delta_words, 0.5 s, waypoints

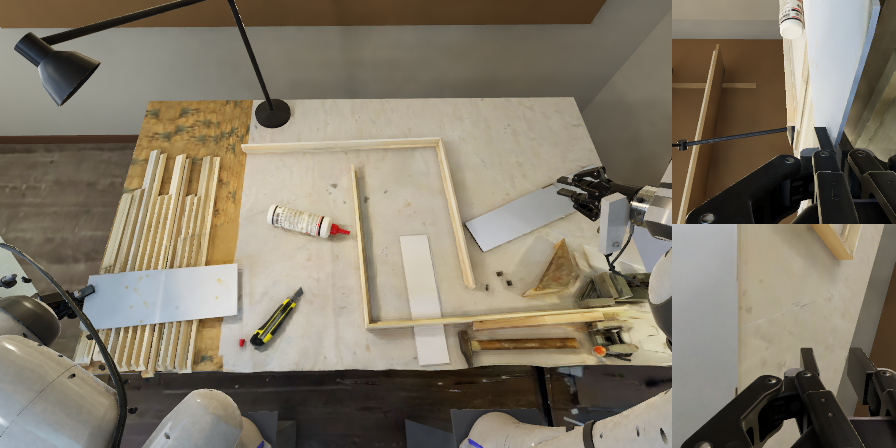R 567 754 474, -42 62 66, -30 -78 54, 30. L -625 885 243, 83 4 56, -3 100 -2, 7. Camera 926, 0 90 44, 100 0 0

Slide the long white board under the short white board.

R left 180 up 60 away 20 tipaway 6 ccw 5 tipleft 4 open 14 L right 10 up 60 away 10 ccw 1 close 7
